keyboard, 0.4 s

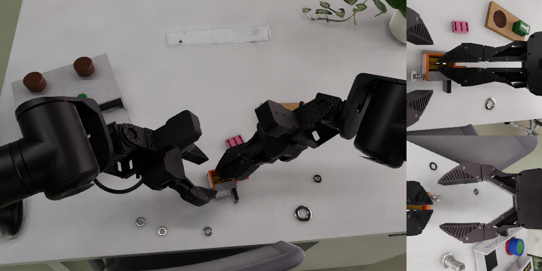R 45 685 278, -68 71 -17, -24 1 97, 8. L 7 685 265, 56 82 14, 24 0 -97, 70. Camera 767, 0 88 47, 100 0 0

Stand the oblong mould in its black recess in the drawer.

R> d17 r20 w2 L> d1 f1 s2
